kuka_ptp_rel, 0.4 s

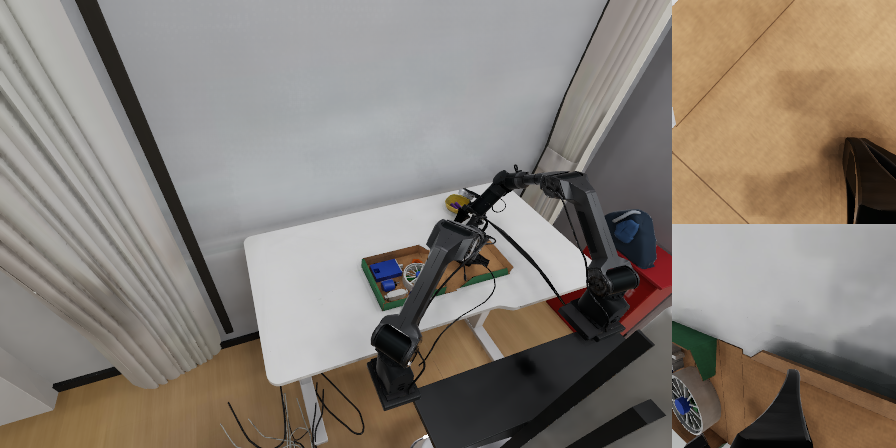R joints -5 144 -102 43 63 -31, 458 -189 48, -3 59 -80, 5 -80 -60, 71. L joints -56 142 -95 18 26 -26, 316 -122 15, 28 -26 -92, -70 -72 -1, 0. Camera -323 530 961, 70 -20 -69, -28 -96 -1

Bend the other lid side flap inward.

R: PTP_REL {A1 -0.07, A2 -5.74, A3 11.11, A4 2.20, A5 -3.96, A6 -4.65}
R: GRIP(70.4)
L: PTP_REL {A1 -0.04, A2 0.00, A3 -0.09, A4 0.09, A5 0.17, A6 -0.07}
